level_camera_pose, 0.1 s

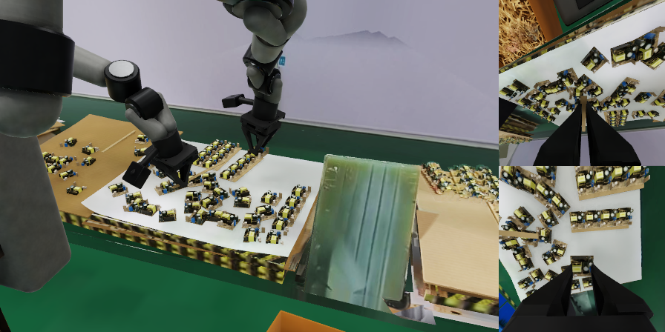R 18 414 848, -15 98 12, 57 -1 82, 29. L -147 435 721, 17 97 19, -76 1 65, 6. Camera 522, 0 48 88, 100 0 0
R505603462485598512557499582029 L463609430517597519424501565006

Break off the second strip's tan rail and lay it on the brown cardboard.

R513607458485598509552500585000 L456608438518596521423500563000
